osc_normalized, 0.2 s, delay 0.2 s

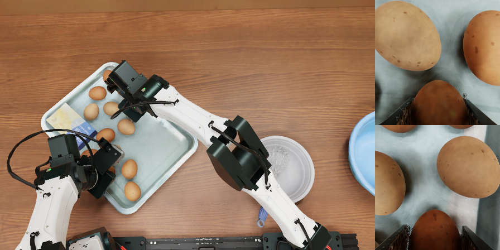R 404 192 30, 28 33 -90, 77 -64 0, 40. L 199 261 26, 24 -21 -95, -63 -77 1, 42. Camera 27 33 898, 34 0 -94, -3 -100 -1

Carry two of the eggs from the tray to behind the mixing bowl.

[0.010, -0.049, 0.091, -0.027, -0.004, -0.025, 0.23, 0.049, -0.032, 0.202, -0.003, -0.034, -0.007, 0.20]
